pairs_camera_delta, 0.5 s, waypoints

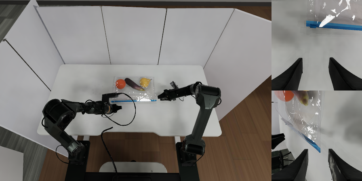R 173 50 1062, -83 27 48, 55 36 75, 31. L -157 123 1016, 14 14 98, 99 -12 -12, 42. Camera 979, 0 -54 -84

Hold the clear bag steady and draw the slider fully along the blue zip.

R: position x=+27 y=-19 z=-28 rotation rx=+4.3 ry=+2.1 rz=+4.7 grip=+9 | L: position x=-2 y=+4 z=-31 rotation rx=-0.6 ry=-0.4 rz=+0.7 grip=+1
